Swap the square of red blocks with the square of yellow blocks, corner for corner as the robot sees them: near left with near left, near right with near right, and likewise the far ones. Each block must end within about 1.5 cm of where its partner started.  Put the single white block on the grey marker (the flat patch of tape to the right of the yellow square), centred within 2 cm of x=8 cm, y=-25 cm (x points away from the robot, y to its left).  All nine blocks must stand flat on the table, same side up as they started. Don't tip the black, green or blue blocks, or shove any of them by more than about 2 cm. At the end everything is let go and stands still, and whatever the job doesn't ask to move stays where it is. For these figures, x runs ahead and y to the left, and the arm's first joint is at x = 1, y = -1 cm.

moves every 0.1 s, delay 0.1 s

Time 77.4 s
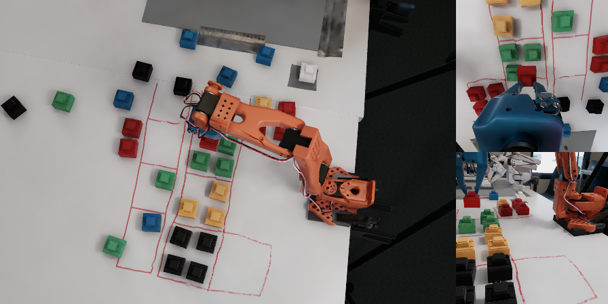C573 R491706325499600503596501474015

R517503529500495499490
R516503528500495499490
R513510520499496498490
R508513513499498499490
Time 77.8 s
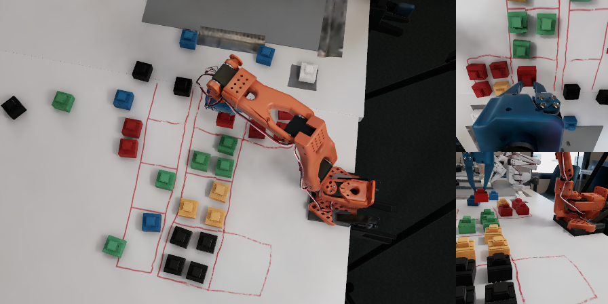C573 R498708336501600502598499480015

R505512510499498499490
R504512504
R501511501
R501510500
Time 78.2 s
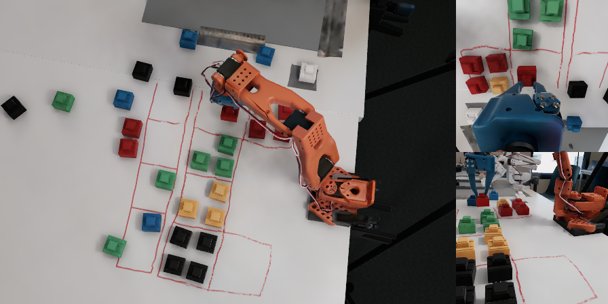C573 R499712338502600502598499480015

R500508500
R500508500
R500508500
R501508500
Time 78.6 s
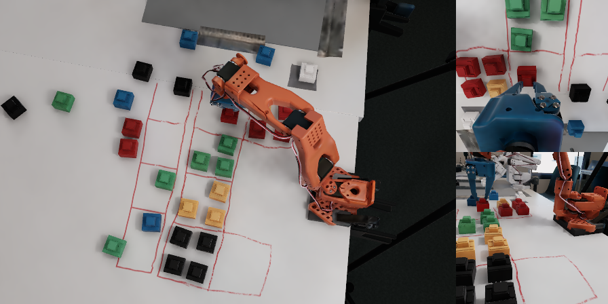C573 R499715339502600502598499481015

R501505500
R501503500
hold
hold
